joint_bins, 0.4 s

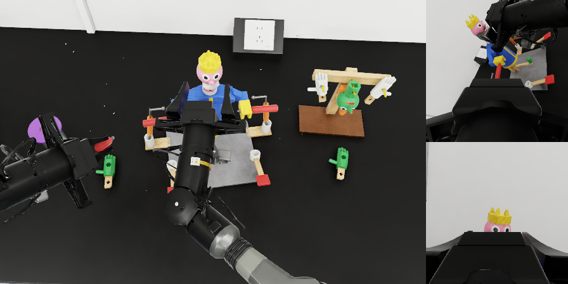R joints 45 135 -113 69 -58 107, 549 -9 279, 98 -11 19, -14 -98 14, 72. L joints 3 96 -76 -67 46 -53, 447 176 259, 64 -64 -43, -72 -30 -62, 13. Camera 135 -4 824, 49 -2 -87, -3 -100 1

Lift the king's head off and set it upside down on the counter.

122 138 106 133 137 117 214 128 128 128 128 128 128 0
